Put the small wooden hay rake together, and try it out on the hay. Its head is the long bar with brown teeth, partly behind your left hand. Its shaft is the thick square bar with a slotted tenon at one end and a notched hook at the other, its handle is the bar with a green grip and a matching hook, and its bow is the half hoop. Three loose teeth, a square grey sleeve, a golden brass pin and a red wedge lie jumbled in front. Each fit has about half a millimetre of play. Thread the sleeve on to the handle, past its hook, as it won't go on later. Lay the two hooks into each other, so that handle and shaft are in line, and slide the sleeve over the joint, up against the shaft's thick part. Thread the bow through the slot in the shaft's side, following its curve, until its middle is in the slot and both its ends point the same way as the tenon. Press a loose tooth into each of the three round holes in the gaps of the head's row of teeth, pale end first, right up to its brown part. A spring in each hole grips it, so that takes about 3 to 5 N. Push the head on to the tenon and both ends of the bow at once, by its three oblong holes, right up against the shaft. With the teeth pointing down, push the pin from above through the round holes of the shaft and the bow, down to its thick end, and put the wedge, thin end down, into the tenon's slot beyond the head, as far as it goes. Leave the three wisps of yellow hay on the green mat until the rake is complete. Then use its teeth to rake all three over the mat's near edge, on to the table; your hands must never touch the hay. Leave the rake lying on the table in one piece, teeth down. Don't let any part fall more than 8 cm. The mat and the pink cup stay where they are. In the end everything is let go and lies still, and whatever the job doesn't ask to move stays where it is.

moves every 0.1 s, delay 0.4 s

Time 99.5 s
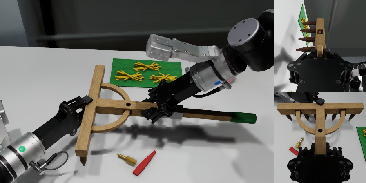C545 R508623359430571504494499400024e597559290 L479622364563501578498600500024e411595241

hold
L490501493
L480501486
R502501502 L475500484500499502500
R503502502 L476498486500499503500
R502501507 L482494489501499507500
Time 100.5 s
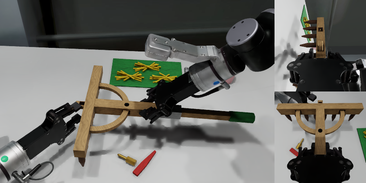C545 R507623359430571504494499400024e597559291 L473622357564503577495600500031e404591236

R501507507 L503482497503502519500
R501510504 L504484497503503519500
R501512503 L505486496503503519500
R501514501 L506487496503504519500
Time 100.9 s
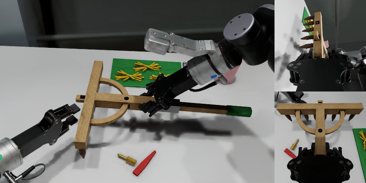C545 R507623364429571504494499400024e592559293 L473619353564515576473596503031e398586233

R501515500 L507488496503504519500
R501511499 L506490496503505518500e498496507
R501507498 L507491495503506518500e500498508
R501504498 L507492497502506518500
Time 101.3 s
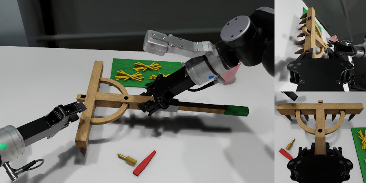C545 R507626366429571504494500400024e589559294 L476615351561531573448585507031e394581235

R501503499 L509493497502507517500
R501503499 L510496496502507516500
R501502499 L510498496502508516500
R501502499 L512500495502509516500
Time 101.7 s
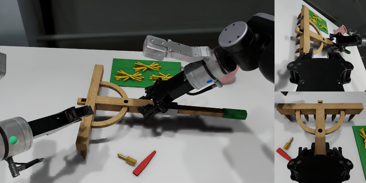C545 R507629366429571504494500400024e588560294 L479613348557545569428568514031e393579238

L511501495502509516500
L513504494501509516500
L514506494501510516500
L516509493500511515500
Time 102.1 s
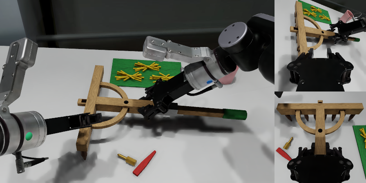C545 R507629366430571504494500400024e587561294 L483614345552558563416548525031e395578244

L516512493500510515500
L517516492500510514500
L520518490499512514500
L520518489498510512500
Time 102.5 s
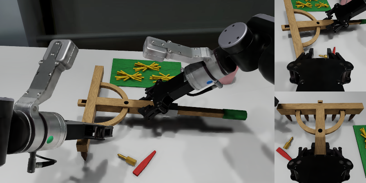C545 R507629366430571504494500400024e587561294 L489618341545570556411527538031e399580252

L519514491499508509500
L516513492499506506500
L511509495500504505500e505493515
L507509497500502503500e501490513
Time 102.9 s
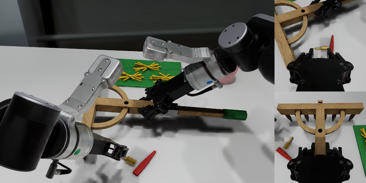C545 R507629366430571504494500400024e587561294 L496626336538580548415509552031e405581260

L503508501500501502500
L502508501500501501500
L503506501
L502506500500500501500
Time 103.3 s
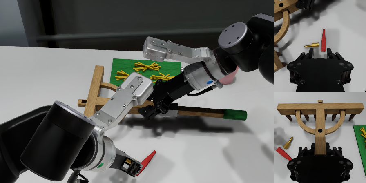C545 R507629366430571504494500400024e587561294 L502631332534583543420502559031e410582265

L502506500e500493507
L502506500500500501500e499492508
L499504502
L498502503
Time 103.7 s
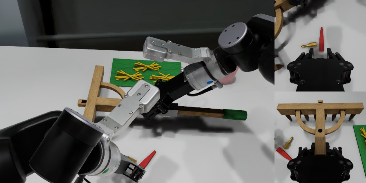C545 R507629366430571504494500400024e587561294 L504634331533584543421500561031e410581267

L499500503
L499499503
L499499503
L499499503
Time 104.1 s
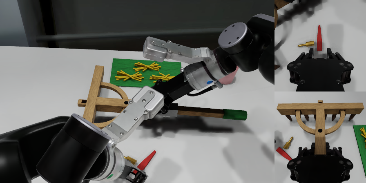C545 R507629366430571504494500400024e587561294 L505636330532585542422499562031e411579269

L499499502
hold
hold
hold
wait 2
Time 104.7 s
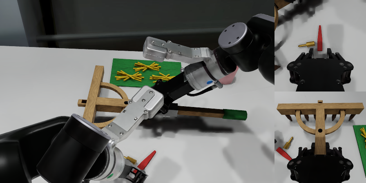C545 R507629366430571504494500400024e587561294 L505636331532585542421499562031e411579269

L500509500500500500490
L500516500499501500490
L499515498499501501493
L500511499
L502512499
L502510498
L504504501
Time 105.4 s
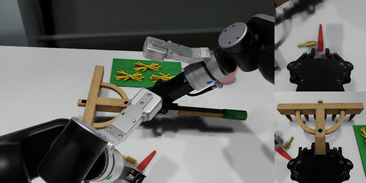C545 R507629366430571504494500400024e587561294 L504639331533585542421500562023e411580269

L506501504
L505500504
L505500504
L505500505
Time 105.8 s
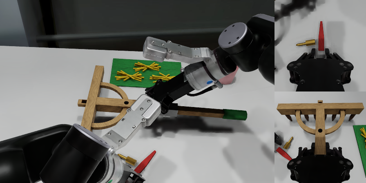C545 R507629366430571504494500400024e587561294 L504643332532585542421499561022e411580269

L506500505e505495508
L505500505e504495508
L503500503
L502500500
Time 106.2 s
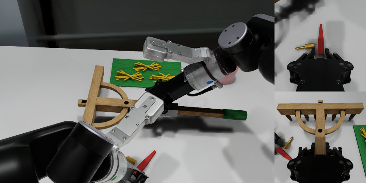C545 R507629366430571504494500400024e587561294 L506643333532585542421500561022e413580270

L502501499
L502501499
hold
hold
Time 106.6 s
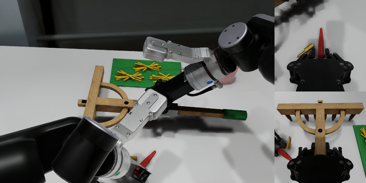C545 R507629366430571504494500400024e587561294 L507643335532585542421499562022e414579272

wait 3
L500500500500500500479
L500499500500500500479
L500500500500500500488
L500500500500500500488
L500500500500500500488
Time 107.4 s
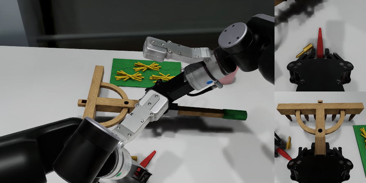C545 R507629366430571504494500400024e587561294 L508643335532585542421499562018e415579272

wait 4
L500487500
L499474500501501501490
L497472505505506503490
L494480508507510506490
L491487509509512509490
L491489509510513510490e491473513
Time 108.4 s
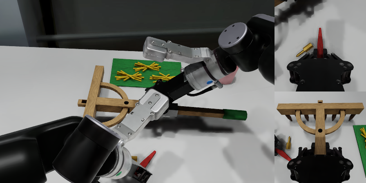C545 R507629366430571504494500400024e587561294 L508640334532585541422499562013e414579273

L490490508509514510490e490469513
L489489510510514510490
L488489510510514511490
L489490508509514511490
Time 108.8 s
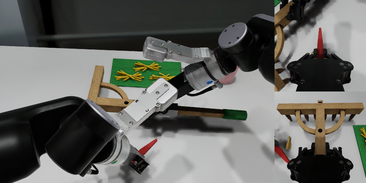C545 R507629366430571504494500400024e587561294 L505633337531583546434484573013e412572276

L490489509509513511490
L489489509509513511490e497467510
L490490509509513512490e498465510
L489489510510513512490
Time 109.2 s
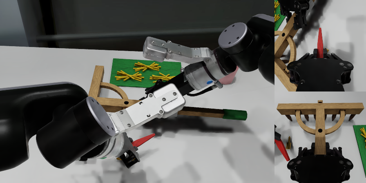C545 R507629366430571504494500400024e587561294 L502629341529581551451467581013e409562280

L491489509509513512490
L491489508508513512490
L491489508509513512490
L492489508509513513490
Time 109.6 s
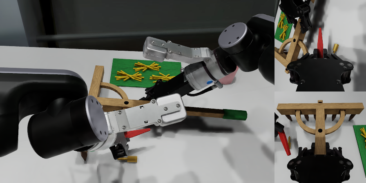C545 R507629366430571504494500400024e587561294 L498625344526578556473450582013e408551284

L492490507508512513490
L492489508508512513490
L492491508508512513490e508470504
L492491508508512513490
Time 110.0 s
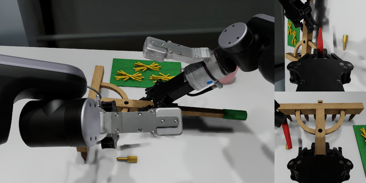C545 R507629366430571504494500400024e587561294 L494621348523575562501436577013e409539286

L491491508508512514490
L491491508507512514490
L492491508507512514490
L491491509508512514490e505485500
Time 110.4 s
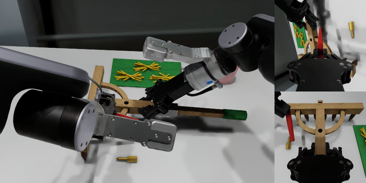C545 R507629366430571504494500400024e587561294 L492618351521572566522431569013e412530287

L491493508507511515490e504489499
L491494507506510514490
L492493508507511514490
L491493508507511515490
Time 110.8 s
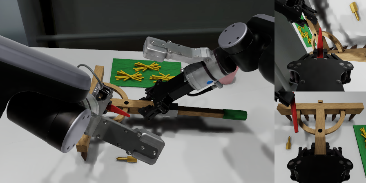C545 R507629366430571504494500400024e587561294 L488614355519569570547431555013e416520288

L491494508507510516490e504493500
L491494508507510516490e501498500
L491496508506509514490
L490497509506509515490
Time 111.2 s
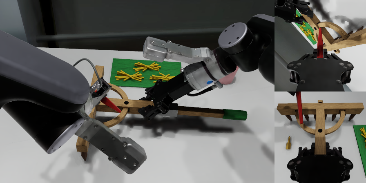C545 R507629366430571504494500400024e587561294 L485611358517565574568438539013e418515288

L491496510506510516490
L491496509506509516490e501499500
L490497509506509516490e494506500
L491499508505508515490
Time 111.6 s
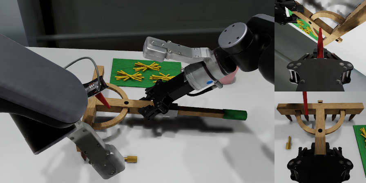C545 R507629366430571504494500400024e587561294 L482609361514561578585452523013e421512288

L493500505503504509490
L494501504502504508490e494507500
L495501504503505510490e493508500
L494500506504504509490
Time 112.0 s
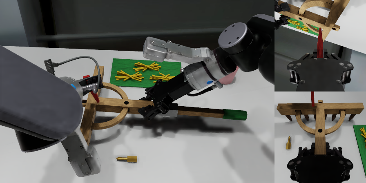C545 R507629366430571504494500400024e587561294 L478608365511557581596472506013e423510288

L496503504502504507490
L496506503501503507490e494510501
L496507503502503506490e492514501
L497505502
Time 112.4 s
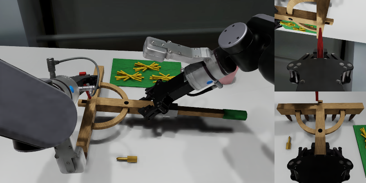C545 R507629366430571504494500400024e587561294 L476607367509554584599485499013e421512289

L498503500
hold
Le496504499
Le496504499
